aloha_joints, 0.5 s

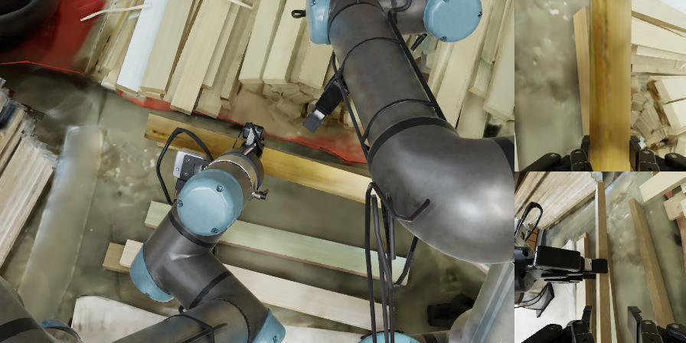R joints -99 -103 -105 -96 128 -246, 410 -210 185, -34 67 -66, 58 -41 -71, 42. L joints 29 -91 146 -179 -74 68, 396 -109 131, 50 -34 -80, 66 -44 61, 43. Camera -106 28 1263, 39 -11 -92, -27 -96 0
[0.506, -1.591, 2.547, -3.121, -1.291, 1.180, 0.49, -1.721, -1.802, -1.827, -1.668, 2.227, -4.298, 0.48]

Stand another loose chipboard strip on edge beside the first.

[0.504, -1.504, 2.579, -3.370, -1.256, 1.238, 0.03, -1.721, -1.802, -1.827, -1.668, 2.227, -4.298, 0.48]
